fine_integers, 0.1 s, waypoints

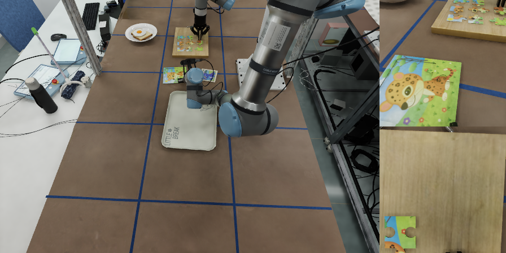R 357 -325 37, 0 0 -100, -100 -6 0, 11. L 432 75 19, 18 -68 -72, -97 -25 -1, 0. Camera 375 1115 984, 3 -59 -81, -100 -3 -1
35699,-32547,3657,-22855,21534,-49,1056,43210,7509,1893,20108,-15676,8218,0

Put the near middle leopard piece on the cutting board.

35603,-32537,3536,-22858,21528,-30,2080,43149,7684,1698,20150,-15702,8170,0
